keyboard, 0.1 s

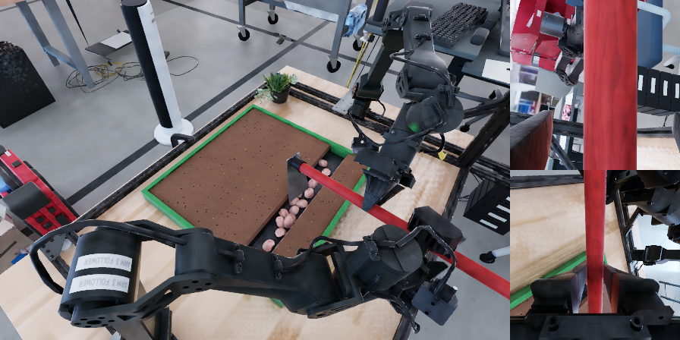R 217 444 293, -41 69 -60, -63 -69 -35, 22. L 307 424 191, 94 16 30, -7 95 -30, 59. Camera 653, 0 76 65, 100 0 0

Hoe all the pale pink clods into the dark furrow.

R> x22 L> a7 r2 s2
